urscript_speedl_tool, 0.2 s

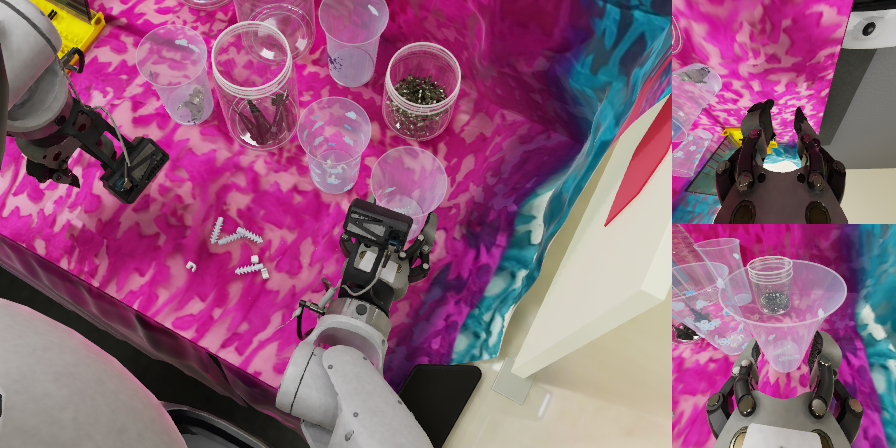R 81 881 316, 35 20 91, 93 0 -36, 70. L -299 831 351, 0 100 -1, -55 0 -83, 26. Camera 946, 0 95 32, 100 0 0

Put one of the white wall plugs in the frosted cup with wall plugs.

speedl(in_tool([0.070, 0.011, -0.248, 0.20, -0.42, -0.26]), a=5) # right
rq_move(194) # right
speedl(in_tool([0.018, 0.002, 0.003, -0.01, 0.04, 0.00]), a=5) # left
rq_move(203) # left
